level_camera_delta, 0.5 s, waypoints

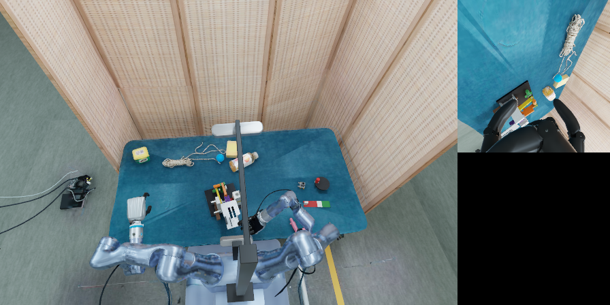R 27 1297 406, -97 -2 22, -2 100 3, 2, tips -25 101 101, -48 105 127, -52 87 95, -55 85 65, -70 83 53. L -403 1200 491, 46 69 56, -12 -57 81, 46, tips 24 96 122, 45 129 140, 38 76 82, 48 74 63, 62 70 51. Camera 1406, -1 84 54, 100 1 0

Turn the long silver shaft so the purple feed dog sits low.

R498500507500500500498t500500500i500500500 L500500500500500500506t500500500i500499500l500500500
